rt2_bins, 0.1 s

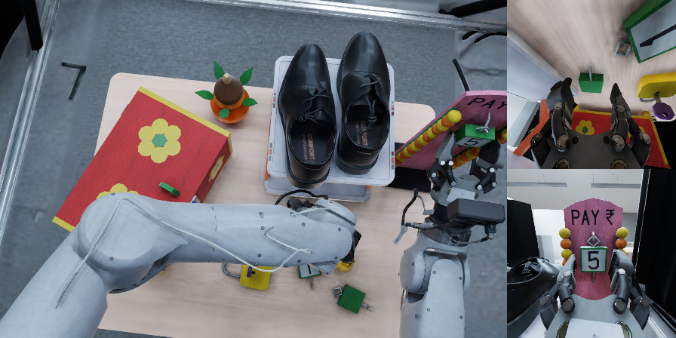R 477 -326 305, 87 -4 49, -4 -100 0, 64. L 339 -66 37, 17 15 -97, -93 36 -10, 64. Camera 230 0 943, 24 3 -97, 12 -99 0

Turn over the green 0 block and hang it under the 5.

0 128 128 128 128 128 128 119 129 128 126 128 128 128 120
